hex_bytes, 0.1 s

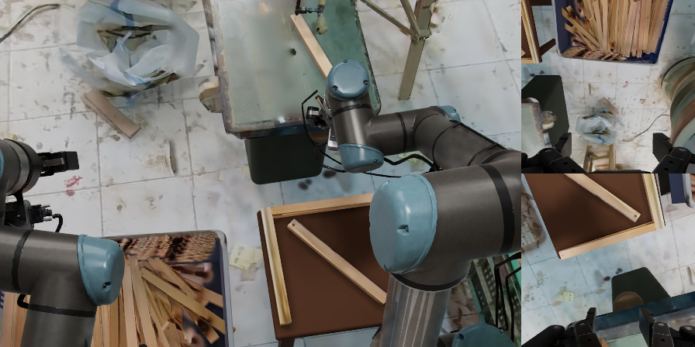R 169 1292 762, 4 97 25, -99 0 16, 50. L -350 936 482, -7 88 46, -99 0 -16, 87. Camera 1347, 0 89 45, 100 0 0

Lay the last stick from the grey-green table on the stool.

6D17D483F7BD7FB70D6F2800800800800800800016
